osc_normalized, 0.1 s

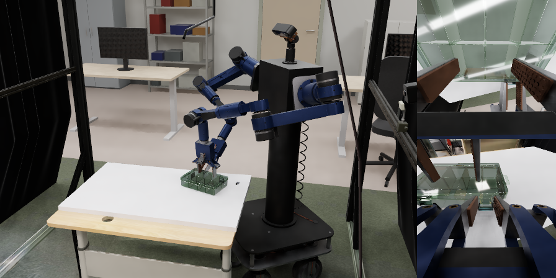R 368 -68 47, 67 51 -54, 60 -80 0, 26. L 380 14 50, -11 -9 -99, 60 -80 0, 75. Camera 980 1676 882, -32 -88 -34, -94 34 0

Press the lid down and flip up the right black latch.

[0.000, 0.000, 0.004, 0.000, 0.000, 0.000, -0.10, 0.000, 0.000, 0.000, 0.000, 0.000, 0.000, -1.00]
